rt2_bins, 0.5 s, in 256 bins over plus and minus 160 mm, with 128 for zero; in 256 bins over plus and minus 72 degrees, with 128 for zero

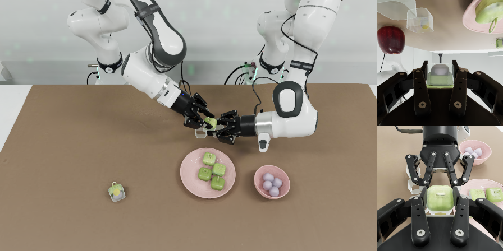R 487 42 149, 20 80 -57, 97 -25 0, 45. L 490 50 112, -22 -89 -39, 97 -24 0, 44. Camera 1042 -65 880, -59 3 -81, 3 100 2

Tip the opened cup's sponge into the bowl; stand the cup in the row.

0 147 126 154 127 125 127 198 134 149 120 128 128 128 198
